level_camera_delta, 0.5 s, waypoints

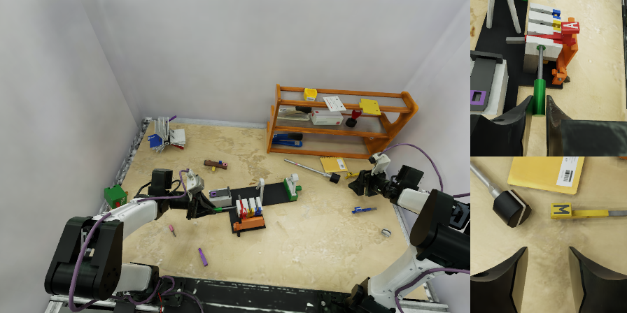R 495 770 474, -28 54 79, 95 7 30, 46. L -64 717 337, 96 26 10, 15 -21 -97, 14. Camera 819, 1 79 62, 100 -2 0

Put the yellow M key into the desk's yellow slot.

R512487514505497502501 L502498498501502497486
